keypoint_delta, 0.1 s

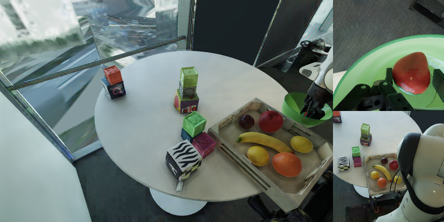R 545 479 420, 14 99 -1, -40 5 -91, 52. Camera 505, -1 72 69, 100 1 0

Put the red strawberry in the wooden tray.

R500500500484502464517498537
